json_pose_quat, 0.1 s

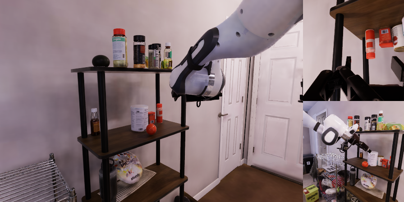R 660 -131 199, 70 -39 -60, 47 88 -3, 66. Camera 116 539 308, 75 -64 -14, -65 -76 -1
{"arm": {"position": [0.660, -0.131, 0.199], "rotation": [0.434, 0.209, 0.868, -0.119], "gripper": 0.066}}

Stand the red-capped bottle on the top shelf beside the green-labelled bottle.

{"arm": {"position": [0.692, -0.130, 0.164], "rotation": [0.444, 0.209, 0.864, -0.108]}}
